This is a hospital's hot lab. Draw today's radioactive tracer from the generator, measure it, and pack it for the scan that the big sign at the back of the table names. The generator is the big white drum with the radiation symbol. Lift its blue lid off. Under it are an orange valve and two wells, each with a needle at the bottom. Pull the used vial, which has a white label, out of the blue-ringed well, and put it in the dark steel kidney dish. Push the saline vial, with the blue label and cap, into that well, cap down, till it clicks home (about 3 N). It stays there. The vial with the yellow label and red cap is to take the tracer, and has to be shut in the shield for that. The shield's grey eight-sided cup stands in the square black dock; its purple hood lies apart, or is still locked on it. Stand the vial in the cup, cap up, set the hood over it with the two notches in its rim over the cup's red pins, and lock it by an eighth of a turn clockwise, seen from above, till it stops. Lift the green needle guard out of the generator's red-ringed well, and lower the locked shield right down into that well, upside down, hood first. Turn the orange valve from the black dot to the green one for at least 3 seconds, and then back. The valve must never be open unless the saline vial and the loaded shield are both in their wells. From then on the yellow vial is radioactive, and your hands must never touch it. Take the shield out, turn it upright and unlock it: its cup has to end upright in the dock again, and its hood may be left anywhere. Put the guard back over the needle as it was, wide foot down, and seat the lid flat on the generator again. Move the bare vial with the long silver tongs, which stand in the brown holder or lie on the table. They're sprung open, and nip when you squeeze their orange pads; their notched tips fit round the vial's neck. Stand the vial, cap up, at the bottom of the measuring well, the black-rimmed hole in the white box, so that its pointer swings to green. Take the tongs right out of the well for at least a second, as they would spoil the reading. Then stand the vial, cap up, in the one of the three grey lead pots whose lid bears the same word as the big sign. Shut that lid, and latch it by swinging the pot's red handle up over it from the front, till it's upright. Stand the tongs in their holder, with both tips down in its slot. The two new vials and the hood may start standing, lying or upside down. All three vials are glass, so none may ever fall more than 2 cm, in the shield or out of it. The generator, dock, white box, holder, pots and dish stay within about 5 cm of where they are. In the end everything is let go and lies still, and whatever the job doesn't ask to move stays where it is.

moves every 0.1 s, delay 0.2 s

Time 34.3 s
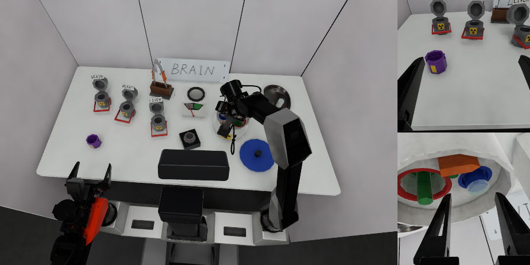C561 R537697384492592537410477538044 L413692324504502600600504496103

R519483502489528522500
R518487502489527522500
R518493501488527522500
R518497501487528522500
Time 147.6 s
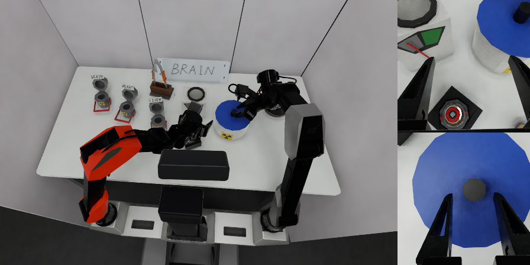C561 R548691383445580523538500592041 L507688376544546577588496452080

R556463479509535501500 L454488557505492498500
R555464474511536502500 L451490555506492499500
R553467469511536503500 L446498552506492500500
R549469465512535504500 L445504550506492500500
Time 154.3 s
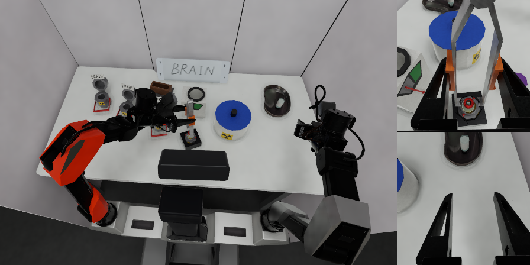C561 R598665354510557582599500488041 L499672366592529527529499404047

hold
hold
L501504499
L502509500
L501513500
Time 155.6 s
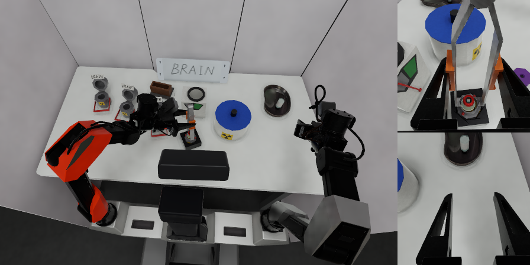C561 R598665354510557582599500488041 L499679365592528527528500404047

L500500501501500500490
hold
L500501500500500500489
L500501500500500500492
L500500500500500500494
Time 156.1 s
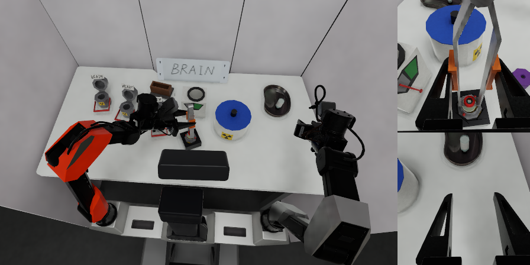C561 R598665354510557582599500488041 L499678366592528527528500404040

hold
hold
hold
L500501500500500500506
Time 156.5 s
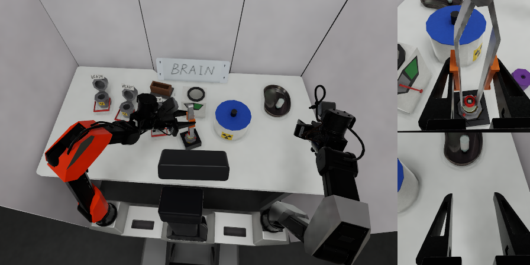C561 R598665354510557582599500488041 L499678366592527527528501404038

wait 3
L500487500501500499500
L500476500502500498500
L500467500502500498500
L500462500
L504453512502497499500
L508446524502493500500
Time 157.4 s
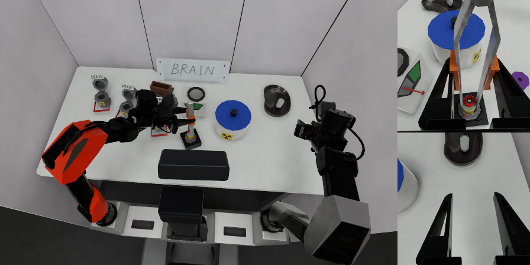C561 R598665354510557582599500488041 L499672366592528527528500404038

L510448539502487499500
L511459547500484500500
L511475555499481501500
L511487560498478501500
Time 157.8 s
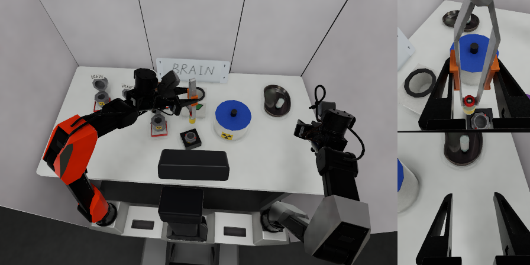C561 R598665354510557582599500488041 L501652376588527540541502409038

L508498562498475500500
L505504563499473500500
L504515544498481500500
L506524524498491500500
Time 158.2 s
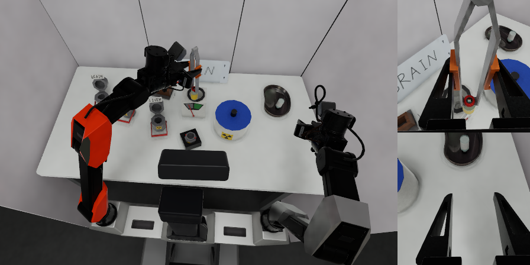C561 R598665354510557582599500488041 L502643399569527567570501428038

L504520509498497501500
L502506502
L501495500
L500494499
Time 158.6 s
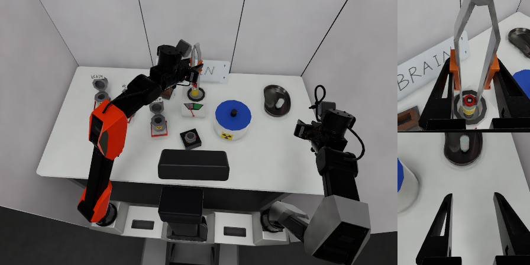C561 R598665354510557582599500488041 L503651409559530575578500438038

L500495499
L500496499
L500496499
L500497499
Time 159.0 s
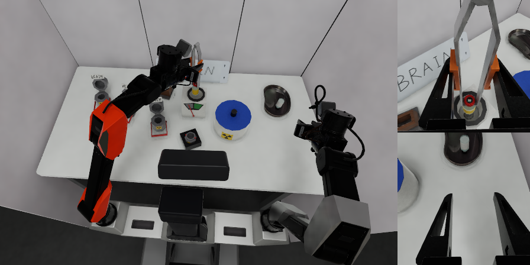C561 R598665354510557582599500488041 L503650409559529575578500438038

L500498500
hold
hold
hold
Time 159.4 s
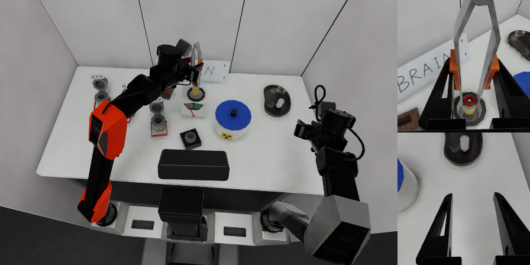C561 R598665354510557582599500488041 L503649409559528575578500438038

hold
L502511500
L503521500
L502531499
L501532499
L499531498
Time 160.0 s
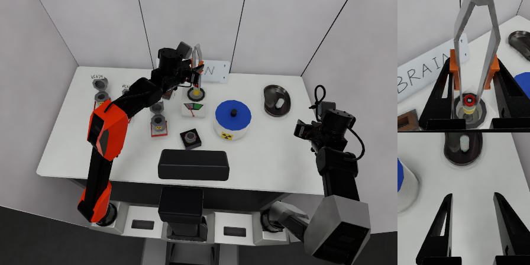C561 R598665354510557582599500488041 L504654409560527576579500438038

L499529498
L499526499
L499523500
L499514500
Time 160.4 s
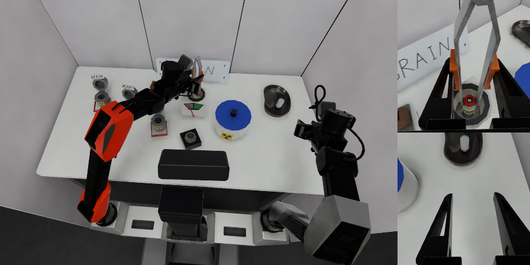C561 R598665354510557582599500488041 L504666409559528575578500438038

L499508500
L499502501
hold
hold
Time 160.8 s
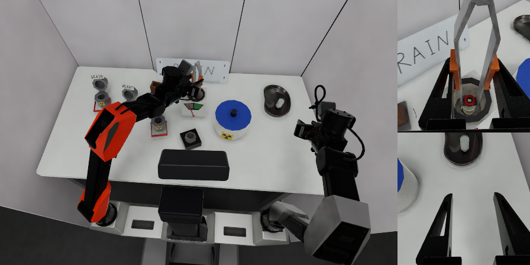C561 R598665354510557582599500488041 L504670408559528575578500438038

L499503500
L499506500
L499508500
L499508500
L499509500
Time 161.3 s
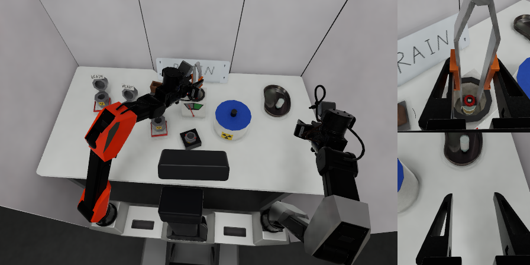C561 R598665354510557582599500488041 L504671408559528575578500438038

L499510500
L500511501
L500510501
L499511501
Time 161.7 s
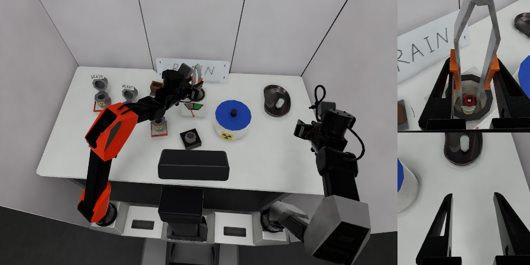C561 R598665354510557582599500488041 L504674408560528575578500438038

L499511500
L499511500
L499510501
L499508501
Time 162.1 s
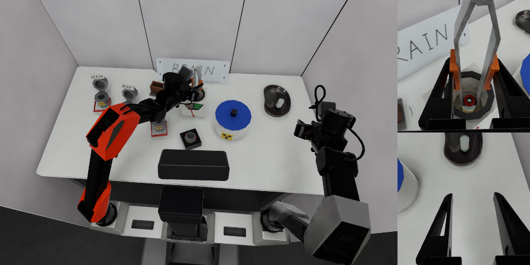C561 R598665354510557582599500488041 L504677408560528575578500438038

L499507501
L499507501
L499507501
L499506500
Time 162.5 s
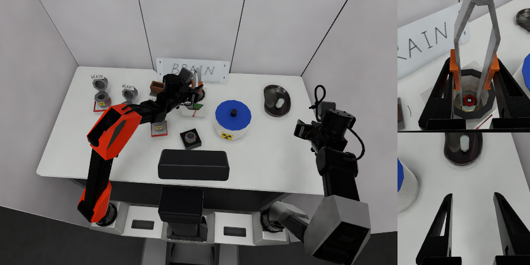C561 R598665354510557582599500488041 L504678408560527576579500438038

L499505500
L499505500
L499504501
L499504501
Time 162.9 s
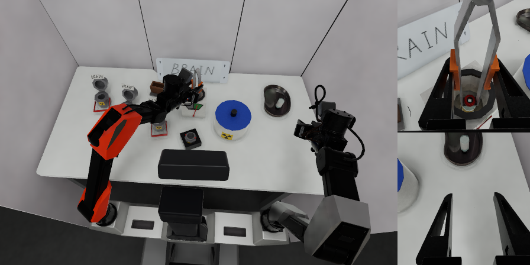C561 R598665354510557582599500488041 L504679408560527576579500438038

L500504500
L500502500
hold
hold
hold
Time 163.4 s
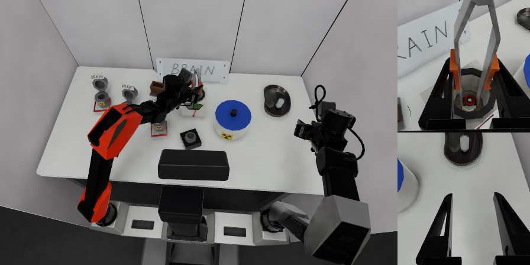C561 R598665354510557582599500488041 L504680408559527576579500438038

L500501500500500501514
hold
L500500500500500500496
L500500500500500500491
L500500500500500500495
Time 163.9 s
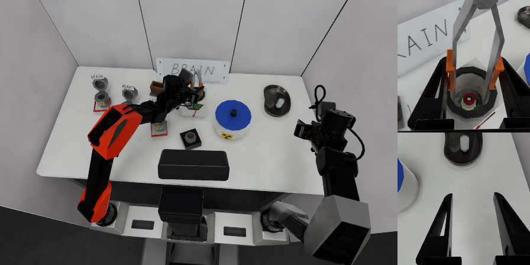C561 R598665354510557582599500488041 L504680408559528575579500438049

hold
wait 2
L500492500
L500484500
L500466500
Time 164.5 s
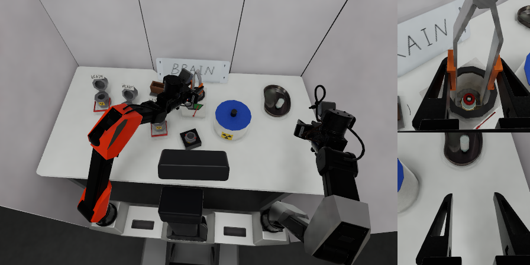C561 R598665354510557582599500488041 L504681408559529575579500438045

L500452500
L500443500503500498500
L500443500503500498500
L501464500
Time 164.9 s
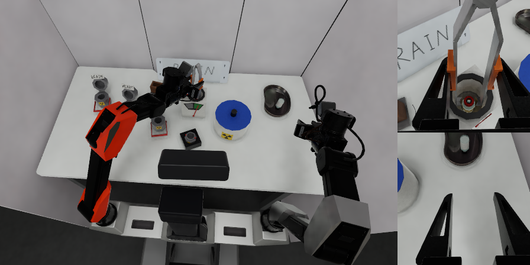C561 R598665354510557582599500488041 L504670408559531575579500438045

L501484500
L501498499
L501502499
hold
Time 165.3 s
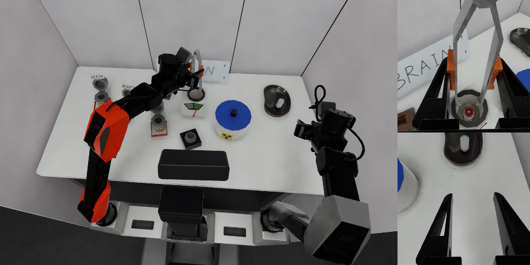C561 R598665354510557582599500488041 L504657409560527576579500438045

hold
hold
hold
hold
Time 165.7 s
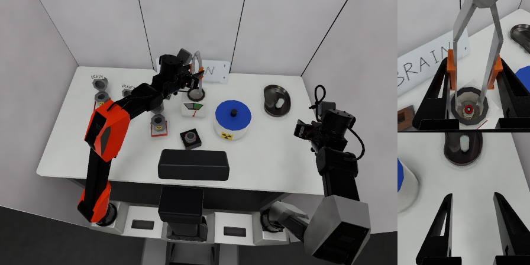C561 R598665354510557582599500488041 L504659409559528575579500438045

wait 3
L501508501
L501515501499500500500
L500527501
L500534501
L499538500
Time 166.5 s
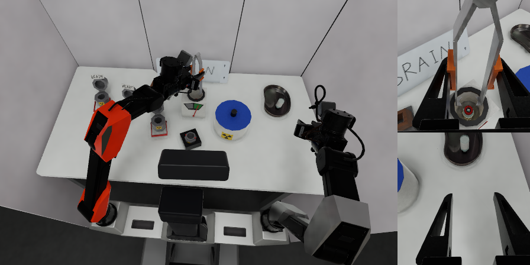C561 R598665354510557582599500488041 L504661409560527576579500438045

L499537500
L499528501
L499521501
L499513501
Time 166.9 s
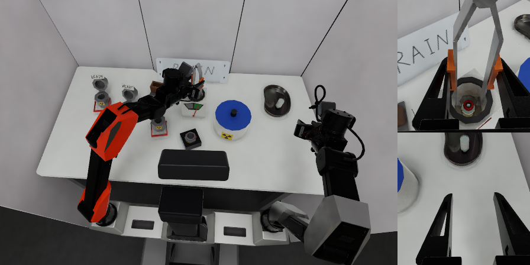C561 R598665354510557582599500488041 L505674408559528575578500438045

L499510501
L499506501
L499503501
hold
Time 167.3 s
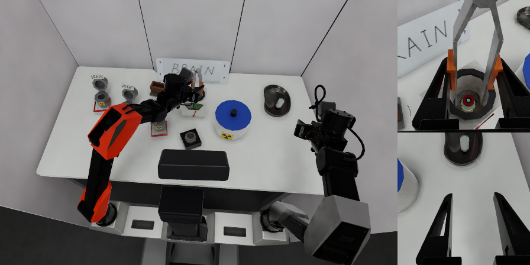C561 R598665354510557582599500488041 L505679408559529575578500438045

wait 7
L500501500500500500488
L500501500500500500488
L500500500500500500492
L500500500500500500495
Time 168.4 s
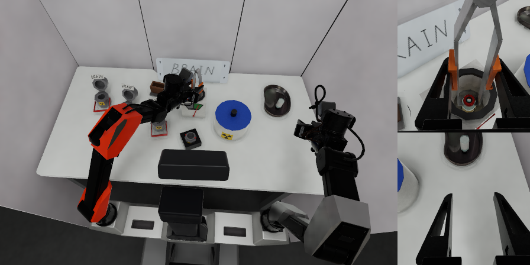C561 R598665354510557582599500488041 L504680409559528575578500438040

L500501500500500500495
L500501500500500500495
L500500500500500500505
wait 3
L500491500501500499500
L500482500502500498500
L500471500
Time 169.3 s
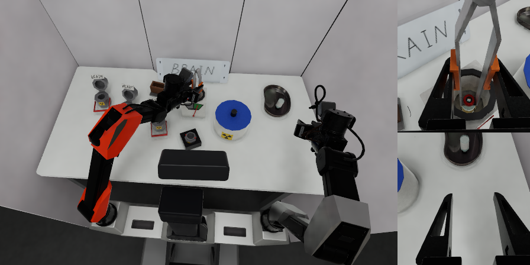C561 R598665354510557582599500488041 L505680409560528575578500438038

L500461500
L500456500502500498500
L500455499502500498500
L500456499
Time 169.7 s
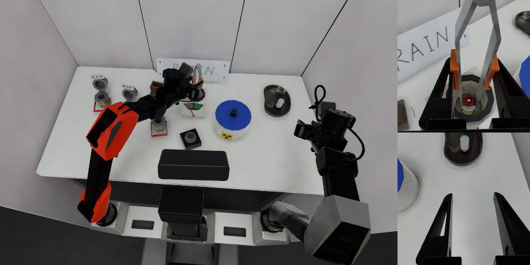C561 R598665354510557582599500488041 L504672409559529575578500438037

L501458499
L501459499
L501461499
L484464505501495499500
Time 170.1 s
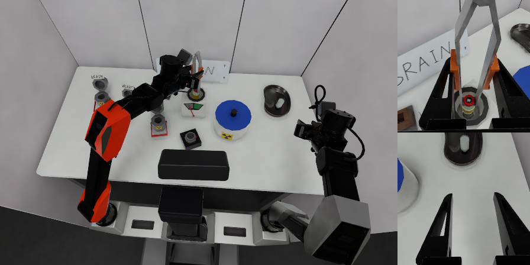C561 R598665354510557582599500488041 L504658409560528575578500438037

L468467511501490499500
L448475514501485499500
L436481514501483499500
L430483508500482500500
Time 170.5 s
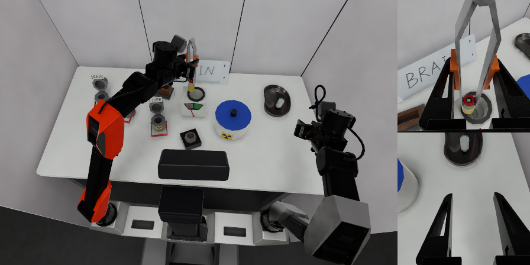C561 R598665354510557582599500488041 L496646411553528580583500444037

L428480504501481499500
L429477498502481498500
L429479495502481499500
L429480490502481499500
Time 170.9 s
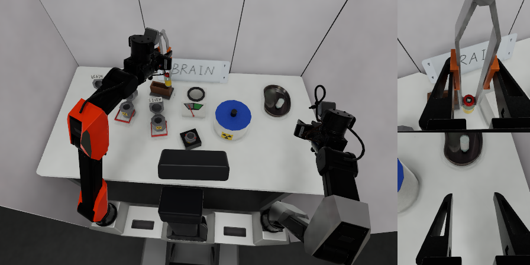C561 R598665354510557582599500488041 L471644416532531590594500467037

L429482486502481499500
L429484481503481499500
L430485479503480499500
L431494482503479500500
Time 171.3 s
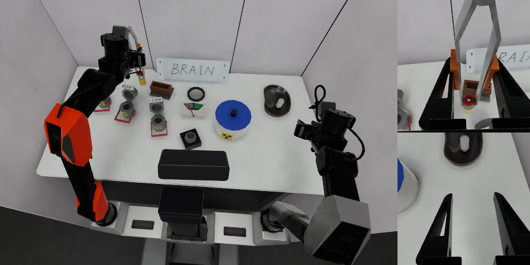C561 R598665354510557582599500488041 L444641414508531595600500492037

L432502487503479500500
L437518498502481500500
L442529508501482500500
L447539514500484500500
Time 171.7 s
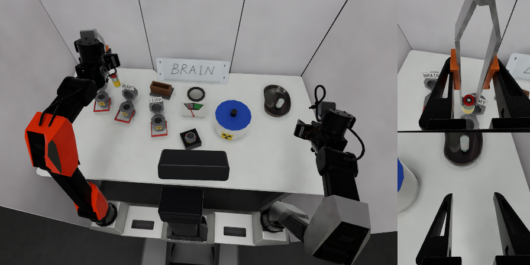C561 R598665354510557582599500488041 L418642410482528594598500519037

L451546518499485500500
L457550514499487500500
L463551510498489500500
L477539504498494500500
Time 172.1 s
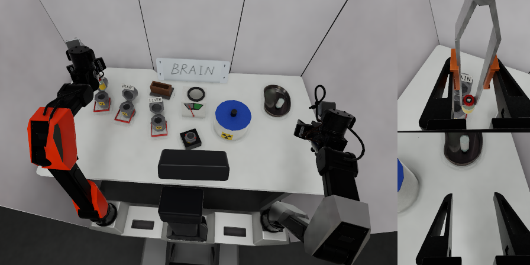C561 R598665354510557582599500488041 L398655415462526589592499539037

L490525502
L498510500
hold
L500497500
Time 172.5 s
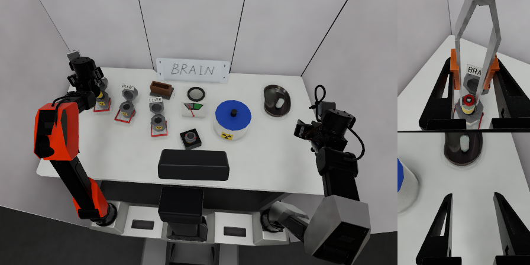C561 R598665354510557582599500488041 L391669417456529585589500546037

L500496500
L500497500
L500497500
L500497500
L500498500
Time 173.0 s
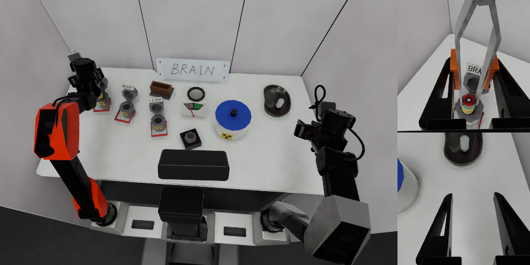C561 R598665354510557582599500488041 L391670417456529585589500546037

hold
hold
hold
L500502501
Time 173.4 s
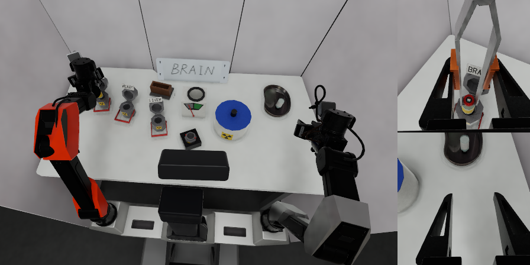C561 R598665354510557582599500488041 L391669417456528585589500546037

L501505502
L502508503500499500500
L502511502
L501512501
L502512501
L502512501
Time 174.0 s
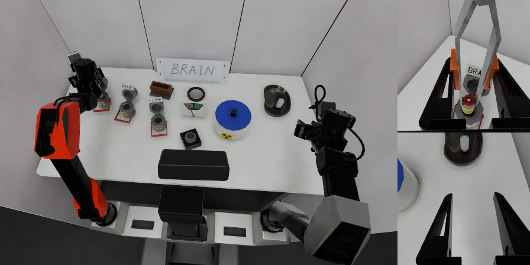C561 R598665354510557582599500488041 L390671417455527585588500547037

L502513500
L501514500
L502515500
L502515501
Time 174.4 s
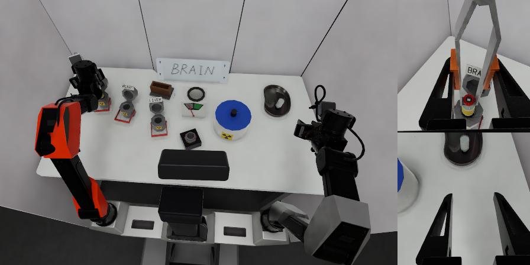C561 R598665354510557582599500488041 L390672418455526585588499547037

L501514501
L501511500
L501512500
L501512500
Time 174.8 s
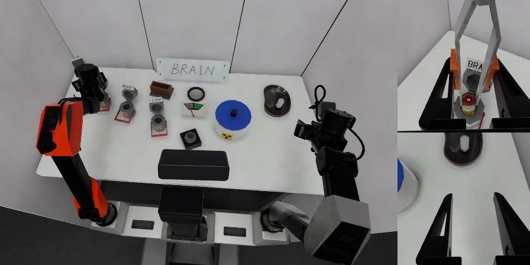C561 R598665354510557582599500488041 L390677418455527585588500547037

L501512500
L501511500
L501509500
L501508500
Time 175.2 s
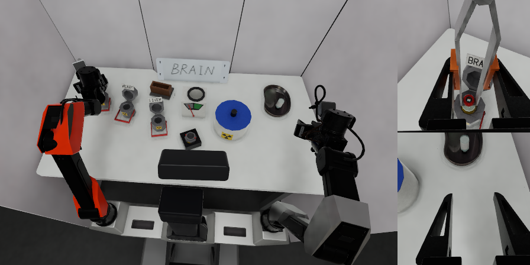C561 R598665354510557582599500488041 L391679418455527585588500547037

L501507500
L501507500
L501506500
L501505500
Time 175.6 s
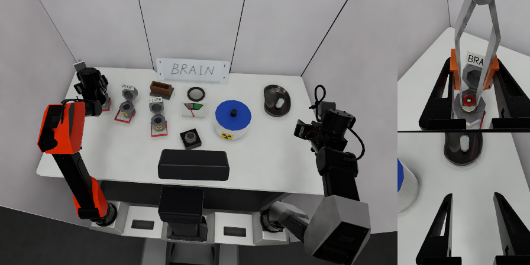C561 R598665354510557582599500488041 L391680418455527585588499547037

L501505500
L501505500
L501504500
L501503500
L501502500
hold
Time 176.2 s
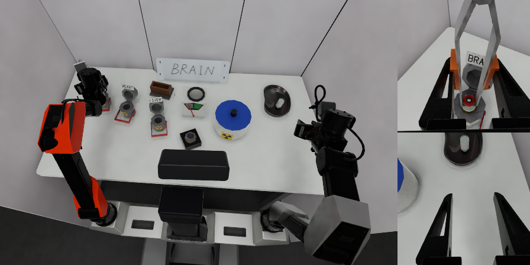C561 R598665354510557582599500488041 L391681418455527585588500547037

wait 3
L500500500499500500514
L500500500500500500507
hold
L500499500500500500495
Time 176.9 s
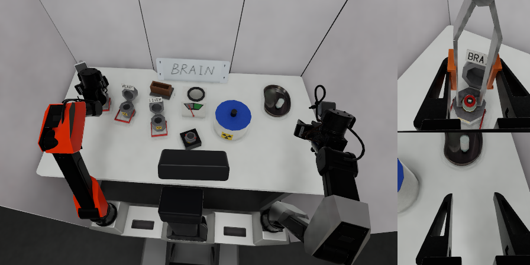C561 R598665354510557582599500488041 L391682417455528585588500547046

hold
hold
L500498500501500500506
L500490500
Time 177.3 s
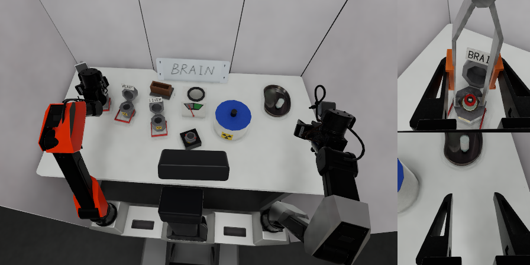C561 R598665354510557582599500488041 L391683418455529585588501547048

L500483500
L509460494501503500500
L519442487501505500500
L535433483503511499500
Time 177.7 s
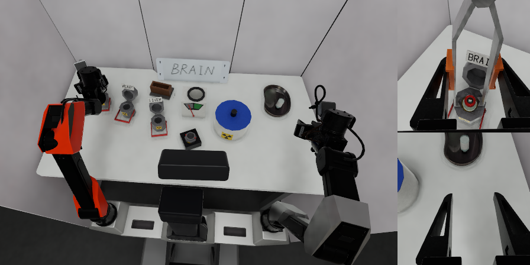C561 R598665354510557582599500488041 L391680417455530584588501547047

L546435482503515499500
L557457497502520500500
L565475514502523500500
L569494521499524500500
